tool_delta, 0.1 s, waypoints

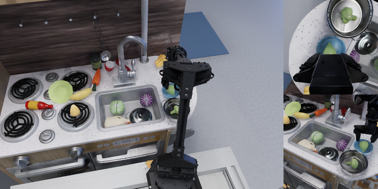R 116 648 569, 0 100 -1, -84 0 -55, 44. Camera 711, 0 79 62, 100 0 0

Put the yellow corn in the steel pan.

R494520498502498500499
